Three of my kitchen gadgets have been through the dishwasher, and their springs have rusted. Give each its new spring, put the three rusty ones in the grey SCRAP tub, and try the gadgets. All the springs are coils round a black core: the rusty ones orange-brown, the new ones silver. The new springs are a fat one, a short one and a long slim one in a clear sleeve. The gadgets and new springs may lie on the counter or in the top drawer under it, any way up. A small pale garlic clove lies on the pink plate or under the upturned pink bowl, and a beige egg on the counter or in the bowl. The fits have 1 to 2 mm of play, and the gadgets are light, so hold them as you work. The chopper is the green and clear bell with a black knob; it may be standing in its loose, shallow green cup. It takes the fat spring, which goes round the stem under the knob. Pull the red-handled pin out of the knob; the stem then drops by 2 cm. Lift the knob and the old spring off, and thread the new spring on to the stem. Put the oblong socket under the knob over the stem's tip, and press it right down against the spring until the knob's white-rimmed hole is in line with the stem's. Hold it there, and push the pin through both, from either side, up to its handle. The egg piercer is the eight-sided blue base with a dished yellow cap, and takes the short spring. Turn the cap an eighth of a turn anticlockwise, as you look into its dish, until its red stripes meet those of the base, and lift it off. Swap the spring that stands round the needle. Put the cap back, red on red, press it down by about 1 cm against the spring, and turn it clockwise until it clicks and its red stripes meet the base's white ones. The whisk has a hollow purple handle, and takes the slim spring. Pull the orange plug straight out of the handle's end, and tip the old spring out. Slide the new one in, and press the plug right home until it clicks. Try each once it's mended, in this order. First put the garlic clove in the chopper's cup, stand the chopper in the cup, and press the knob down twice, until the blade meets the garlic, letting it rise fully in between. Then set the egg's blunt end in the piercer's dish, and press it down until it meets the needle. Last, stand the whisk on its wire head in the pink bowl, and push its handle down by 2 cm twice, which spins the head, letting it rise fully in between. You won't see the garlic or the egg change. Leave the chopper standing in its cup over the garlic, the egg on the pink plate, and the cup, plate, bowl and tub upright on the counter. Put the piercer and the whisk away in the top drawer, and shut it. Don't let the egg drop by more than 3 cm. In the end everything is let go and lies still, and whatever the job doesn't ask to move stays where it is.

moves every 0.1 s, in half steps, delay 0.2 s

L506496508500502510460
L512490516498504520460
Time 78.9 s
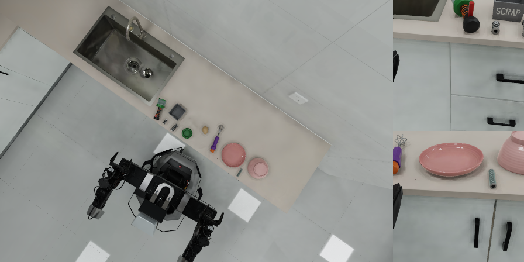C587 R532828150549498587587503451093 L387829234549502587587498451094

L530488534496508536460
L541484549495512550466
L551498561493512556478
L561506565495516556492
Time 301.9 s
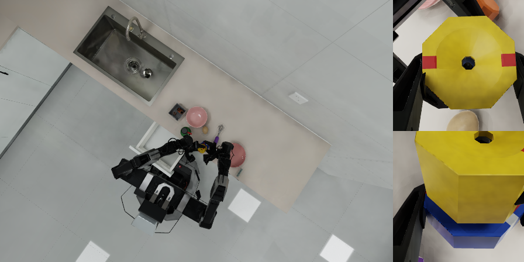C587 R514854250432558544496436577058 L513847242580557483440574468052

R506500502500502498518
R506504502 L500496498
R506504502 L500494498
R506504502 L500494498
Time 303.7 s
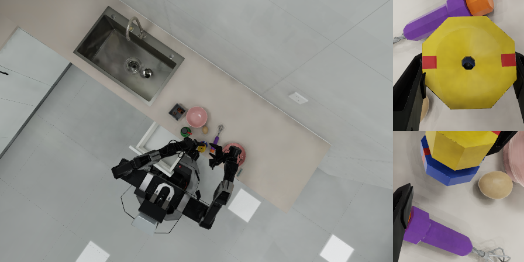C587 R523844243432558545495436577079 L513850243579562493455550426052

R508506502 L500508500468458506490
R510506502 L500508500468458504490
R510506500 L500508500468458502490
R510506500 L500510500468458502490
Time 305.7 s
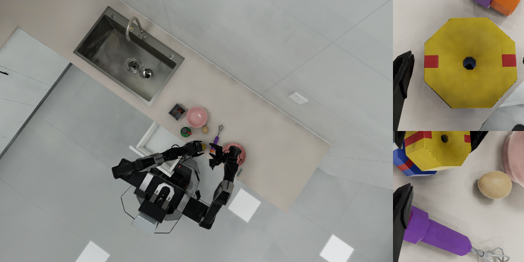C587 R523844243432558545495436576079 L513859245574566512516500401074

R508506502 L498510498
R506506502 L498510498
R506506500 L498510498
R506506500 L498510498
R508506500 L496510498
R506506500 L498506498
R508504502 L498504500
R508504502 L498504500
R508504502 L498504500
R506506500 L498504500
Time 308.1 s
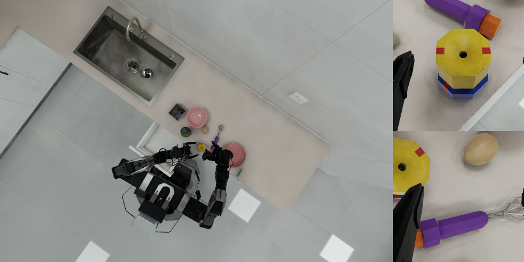C587 R522835249461566565554459574064 L503843243591538517518501402074

R497550558480548518500 L482510500500498488500
R495560562482550518500 L492506502
R493562560484550520500 L496502504
R489562556488548520500 L498500504
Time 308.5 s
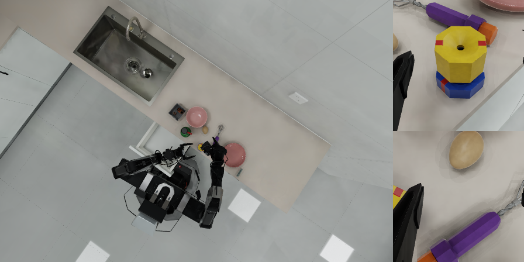C587 R521839259476569569582477552064 L499844241596522519519500402074

R491558554492550518500 L498500504
R489552544494544514500 L498502504
R490544536496536512500
R494530526498524508500
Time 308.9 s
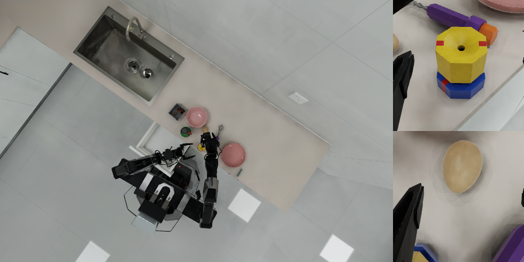C587 R519849269491572569598494520064 L499844241596522519519500402074

R498520516500514504500
R502512508500508502500
R504506504
R506502502
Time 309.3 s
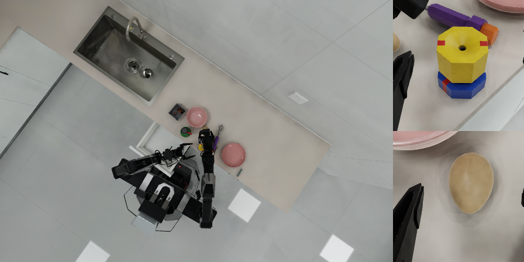C587 R517854273496573569600500506064 L498844242596522519519500402074

R506502502
R506502502
R506502502
R506502502
R506502502
R506502502
R504502502
R504502500
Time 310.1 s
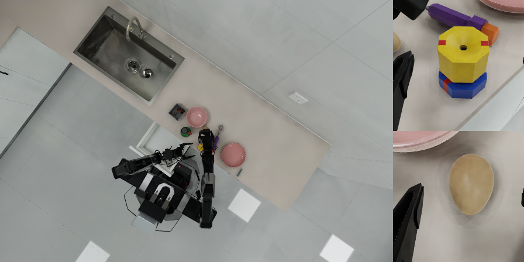C587 R518854273496572569600500505064 L498844242596522519519500402074

R504502500
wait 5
R502510504
R500518506
R500536510
R498548514
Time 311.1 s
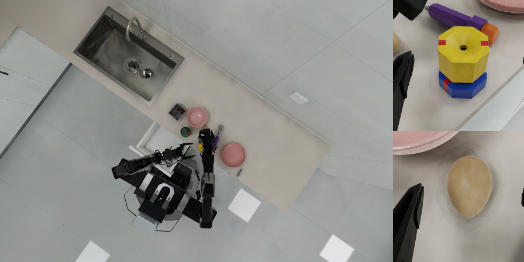C587 R518855274497572569600500504064 L498844242596522519519500402074

R498554514
R498552512
R498538510
R498524508
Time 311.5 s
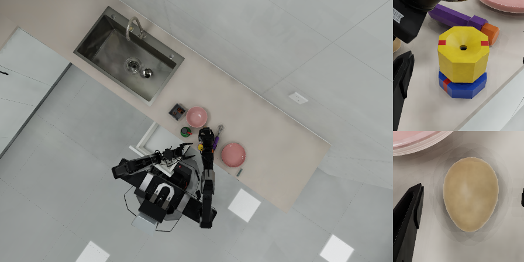C587 R518863276497572569600500504064 L498844242596522519519500402074

R498512506
R498504506
R498498504
R498496502
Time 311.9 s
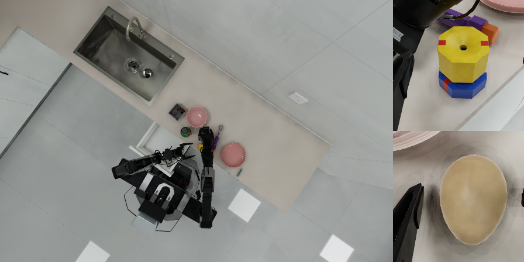C587 R518868277497573569600500504064 L498844242596522519519500402074

R498496500500498500493
R498496500500498500493
R498498500500500500486
R498498502500500500486
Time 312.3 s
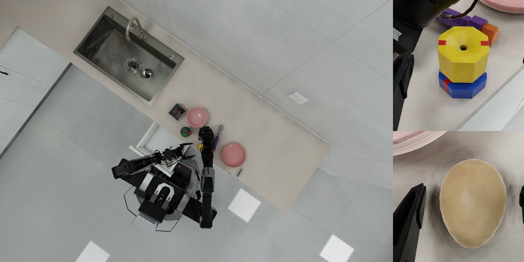C587 R518867278497572569600500504060 L498844242596522519519500402074

R498498500500498500486
R498498500500498500486
R498500500500500500486
R498500500500500500486
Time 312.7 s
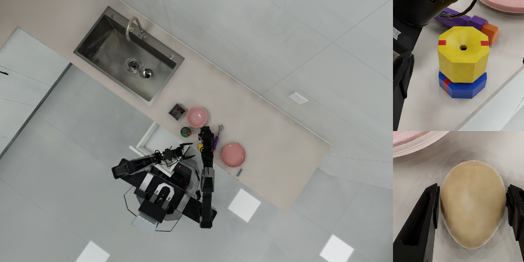C587 R518867278497572569600500504043 L498844242596522519519500402074

R498498500500498500493
R498500500498498500493
R498476500500500500493
R498452500
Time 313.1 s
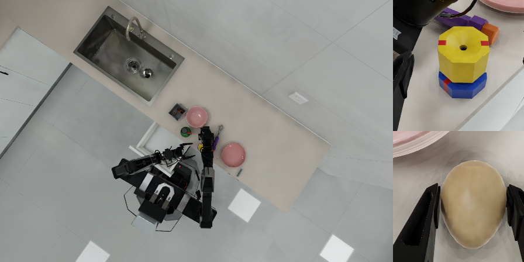C587 R518867278497572569600500504042 L498844242596522519519500402074

R498458502
R498468506
R498488502
R498496500
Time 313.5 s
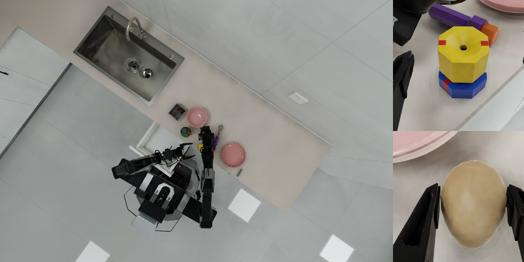C587 R518863277497573568600500504042 L498844242596522519519500402074

R498496500
R498496500
R496498500
R496496500
R498496500
R496496500
R498496500
R498498500
R496496500
R498492496498504508490
R500488492498510516490
R504474484498520532490
R508466474495528544490
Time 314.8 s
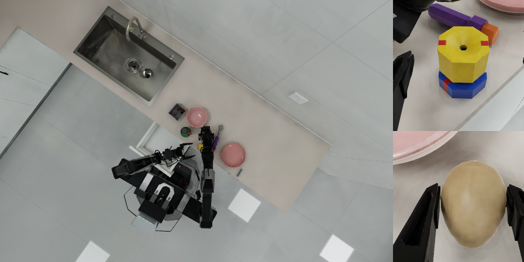C587 R518862277497574568600504501042 L498844242596522519519500402074

R516460468493532548490
R516460466493532548490
R510462464491532546490
R508462462489532548490
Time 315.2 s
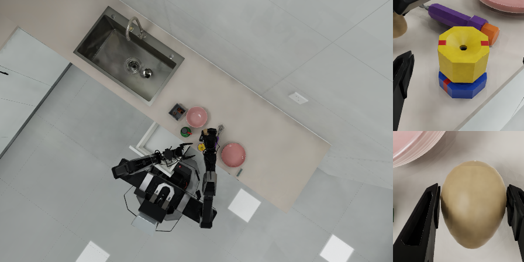C587 R518858272487574566592534480042 L498844242596522519519500402074

R504460462489532548490
R506462460487532546490
R503464458487530546490
R501462458487530548490
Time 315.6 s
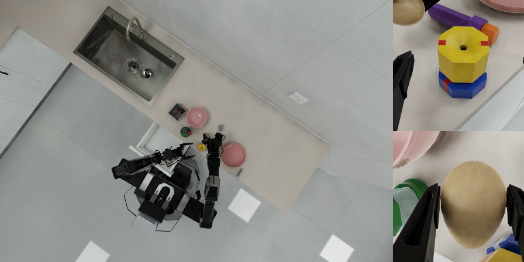C587 R519852265477573564567560456042 L498844242596522519519500402074

R498468460485532548490
R498470466483530546490
R492480474483528546490
R490488480481530546490
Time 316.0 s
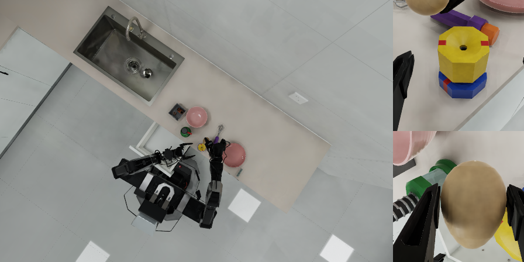C587 R518848257466571562530570436042 L498844242596522519519500402074

R488494482479530546490
R488492484477528544490
R490490484477528544490
R490490484477528546490
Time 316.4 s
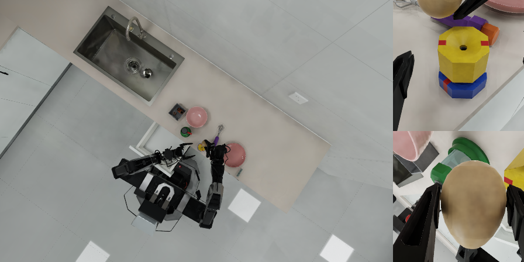C587 R514846252455567559486560422042 L498844242596522519519500402074

R490492482475526544490
R490490482473526544490
R490490480473526544490
R490488480473524544490
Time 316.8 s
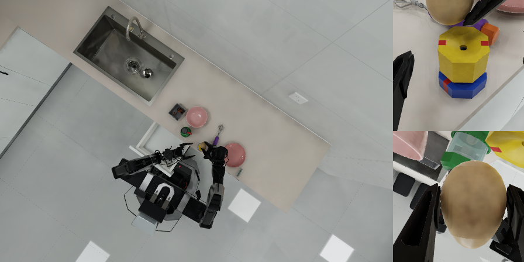C587 R512845249447563557457538418042 L498844242596522519519500402074

R494496484476520536490
R496502488482516528490
R498508494490508514490
R500512496
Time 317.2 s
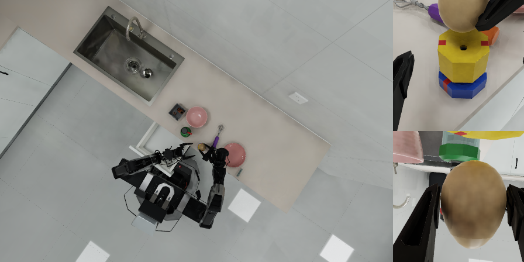C587 R509845246440558555436507423042 L498844242596522519519500402074

R502506500
hold
hold
hold
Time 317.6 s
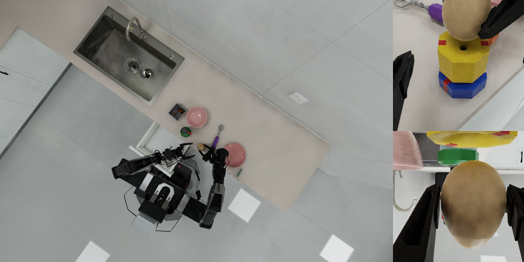C587 R509847245439557554435502424042 L498844242596522519519500402074

hold
R502504500
R502508500
R500516500
R502522500
R500520498
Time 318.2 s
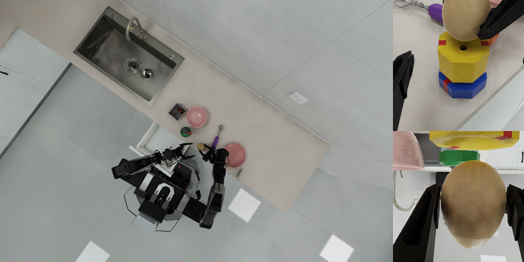C587 R509847245439557555434503425042 L498844242596522519519500402074

R500514498
R500516496498500502490
R500522494494502502490
R500534492492502502490
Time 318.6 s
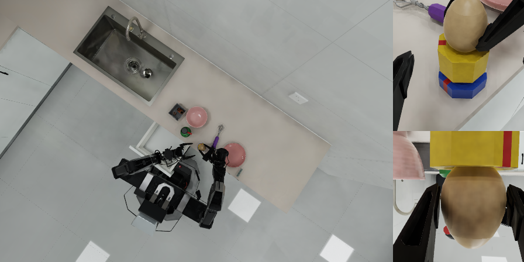C587 R510851245439557555434502425042 L498844242596522519519500402074

R500544488490502500490
R500556484484502500490
R502562480480502500490
R502564480478502500490
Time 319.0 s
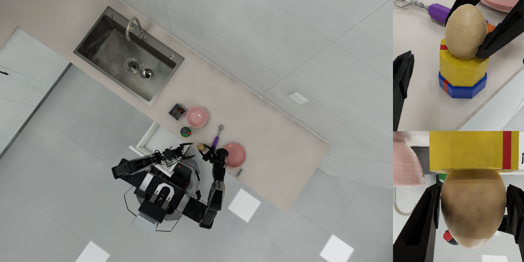C587 R510853245439557555434501425042 L498844242596522519519500402074

R502568478476504500490
R502568478478504498490
R502566478478504498490
R502566478478504498490
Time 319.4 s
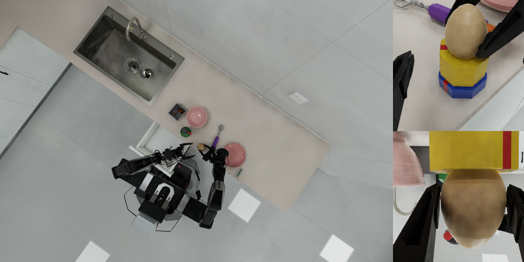C587 R510853245438556555434501425042 L498844242596522519519500402074

R502566478478504498490
R502546486484502498490
R500524492492500498490
R500506494494500498490
R500490498498500498490
R500478500
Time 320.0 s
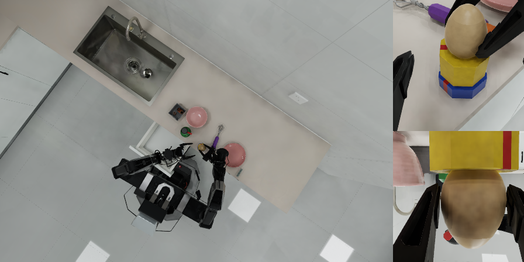C587 R510853245438557554434501425042 L498844242596522519519500402074

R500468502502500500490
R498466502
R498464502504500498490
R498470504
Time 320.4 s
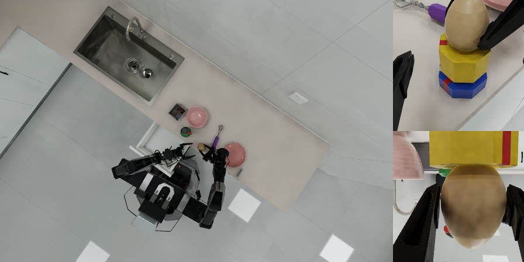C587 R510850245438557554434500425042 L498844242596522519519500402074

R498484502
R498496500
hold
hold
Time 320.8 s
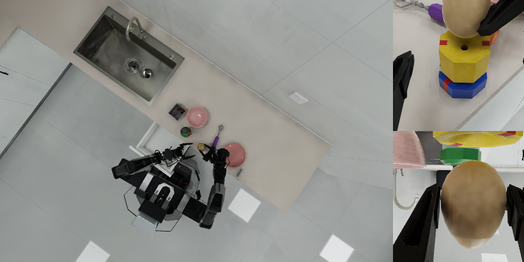C587 R510847245439556555434502425042 L498844242596522519519500402074

R502490500502500498490
R504482500502498494490
R518482504512494478490
R532486506520492464490
R544496505521492456490
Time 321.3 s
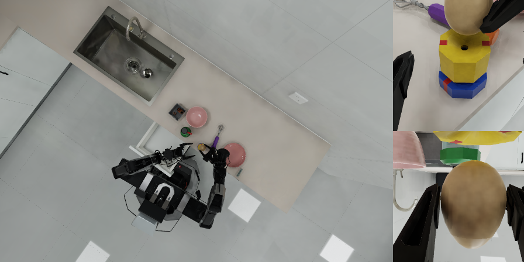C587 R511846245440558555435506424042 L498844242596522519519500402074

R552502503521490450490
R556502501519488446490 L506502500500500508500
R556502499517488446490 L510504502498500516500
R556502497513486446490 L522500504496502530500
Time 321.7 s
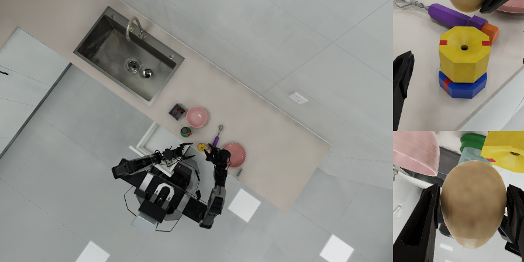C587 R520846246457567560449537422042 L498844242595523519519500402074

R558502493511484446490 L532498506494502540500
R560500491507484446490 L536494506491502544500
R560498489505486446490 L538494504491504544500
R558506489501484446490 L534494504494502538500
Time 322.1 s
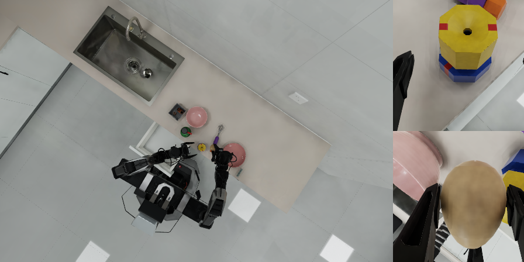C587 R531847245479575563479559422042 L502848243587547516519499402074

R558514487499482446490 L530500502496502532500
R560524483495482448490 L522502498498502520500
R560528479493484448490 L516500500498502512500
R560528477489484448490 L506502498500502506500
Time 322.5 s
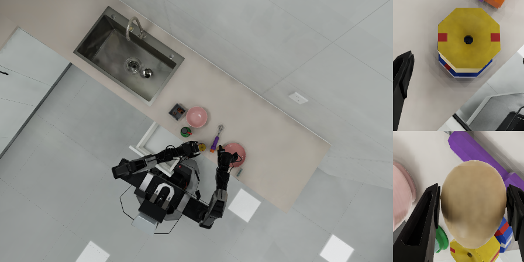C587 R543849243502579562515561422042 L507847244572568512518499402074

R558526475487482448490 L504500498
R556524473483482448490
R556524469479484450490
R552520467477484452490
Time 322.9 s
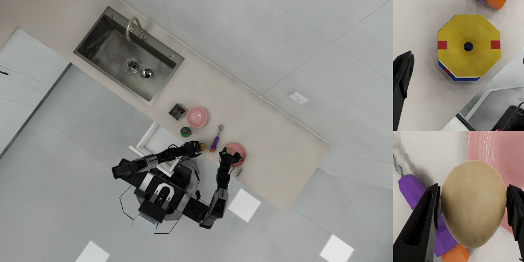C587 R555854239525578557547541422042 L508847244570571512517499401074

R552520465475484454490
R540528470480490466490
R528536478486494476490
R514542486490496488490
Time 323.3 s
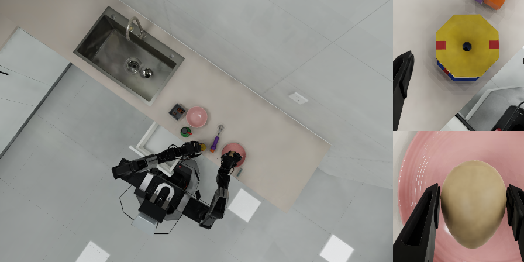C587 R566857233545575549566509425042 L508847244570571511517500401074

R504542492
R504528496
R502516498
R504504498500502500520
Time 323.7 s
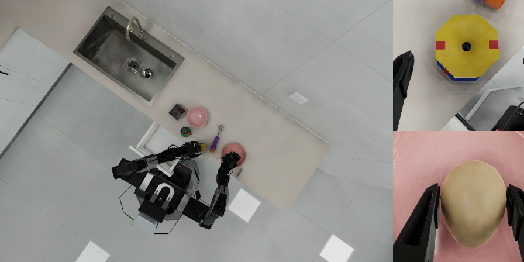C587 R568864231550574546568500427042 L508847244570571512517500401074

R502502500502500500520
R502502498500500500514
R502502496
hold
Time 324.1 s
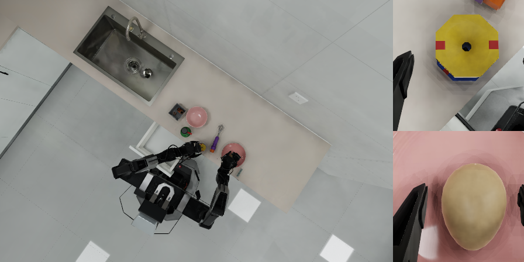C587 R568865231550573546568500427060 L508847244570571512517500401074

hold
hold
hold
hold
hold
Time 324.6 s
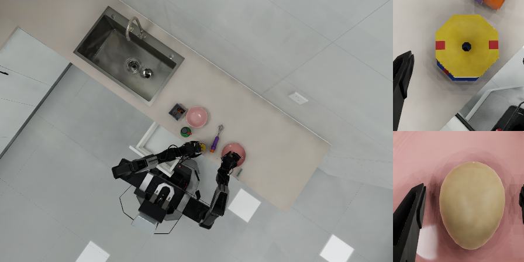C587 R568865230550574546568500426061 L508847244570571512517500401074

hold
R494474496 L506512500
R488450490 L510522500
R484430490 L516544500
R482430492 L518556502
R486454498 L512544502
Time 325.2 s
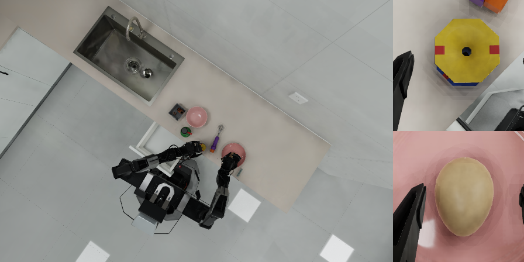C587 R568860228550575544567499426061 L510849244570570512517500401074

R492478502 L510532502
R494496502 L512526502
R494504500 L508518500
R494502500 L504514500
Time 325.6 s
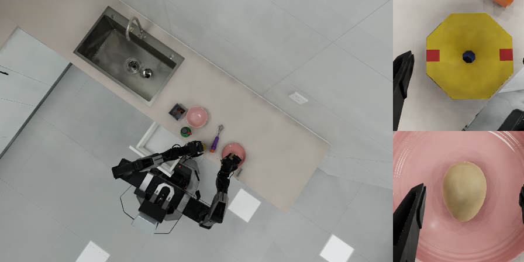C587 R566852227550573546567500426061 L512858245569571511516500401074

R494502502 L502502500
R494504502 L502496500
R494504500 L500496500500498500460
R496504500 L500498500500498500460
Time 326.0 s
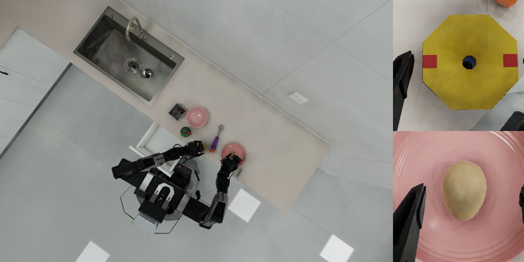C587 R566852227550573546567500426061 L513860245569571511516500401074

R496502502 L500500500500500500460
R496504502 L500498500500500500460
R496504500 L500500500498500500460
R496502500 L500500500498500500460
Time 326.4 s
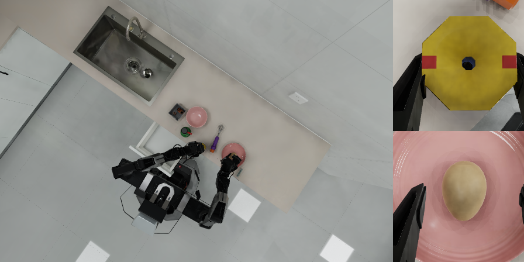C587 R566852227550573546567500426061 L513860245569571512517500401052

R494502502 L500490500
R496504502 L500482500
R496504500 L502476500
R496502500 L502474502
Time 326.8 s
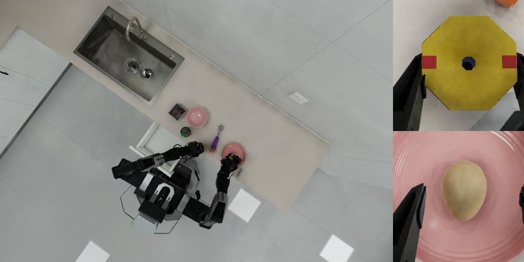C587 R566852227550573546567500426061 L513860245568572512517500401052

R496502502 L504470502
R496504502 L504470502
R494504500 L504472502
R496502500 L504478502
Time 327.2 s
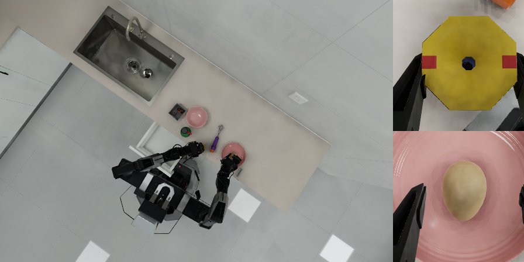C587 R566852227550573546567500426061 L513857245568573512517500401052

R496502502 L504484500
R496504502 L502488500
R494504500 L502488500
R494504500 L502488500
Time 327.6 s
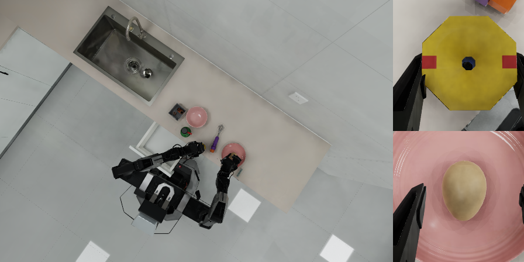C587 R566852227550573546567500426061 L513855245568572512517500401052

R496502502 L502488500
R496504502 L502490500
R494504500 L502490500
R496502500 L502490500
R496502502 L502490500
R496504502 L502490500
R496504500 L502492500
R496502500 L502494500
R494502502 L502496500
R496504502
R494504500
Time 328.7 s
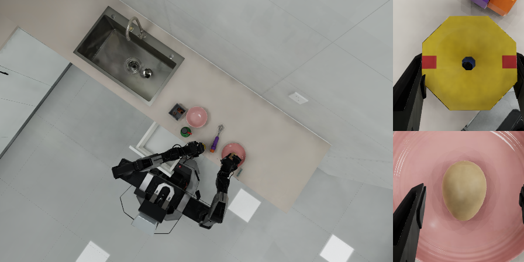C587 R566852227550573546567500426061 L513854245569572512517500401052

R494502500
R476504504500494498489 L480496502500502500490
R458508507500488498489 L460496504500506500490
R418510515502474500493 L416492509502512500490
R392510519502462498500 L384494517502516500490
R376512518502458498500 L364492518500516500490
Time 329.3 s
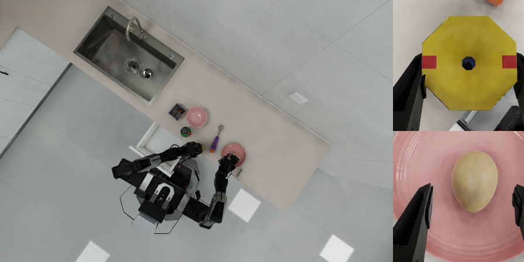C587 R561853228548573548571500430052 L508853244570571509512500401052

R374512518502460500500 L364492518500516500490
R390512517502464500500 L366496516500516502490
R406510513502468498500 L368498516500516500490
R438508507500480498500 L398528513500510500490
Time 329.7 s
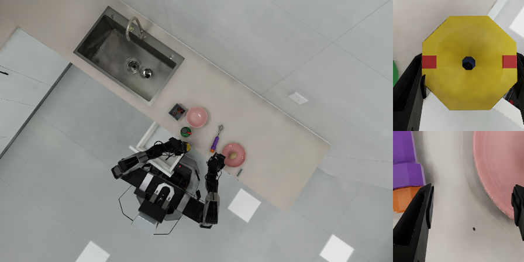C587 R540855232535572561587500450051 L484851245571570499498501400052

R458506503500486500500 L426558513500504502490
R478504502500492500500 L460604502
R488504500 L480634502496500504490
R492504500 L490648496496500504490
